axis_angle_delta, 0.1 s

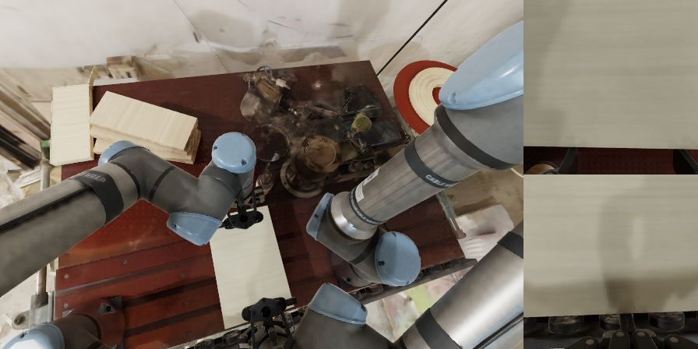R -74 -45 77, 12 0 -99, 0 -100 0, 0. L 219 -44 66, -12 -1 -99, -1 100 -1, 84. Camera 83 -1 748, 30 -19 -93, -24 -96 12

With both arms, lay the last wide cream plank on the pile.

right position: 0.5 -0.1 -1.4; rotation: -0.98 -0.18 0.00 2.8
left position: -0.6 0.1 -1.2; rotation: -0.90 0.38 -0.21 2.5; gripper: 8.3
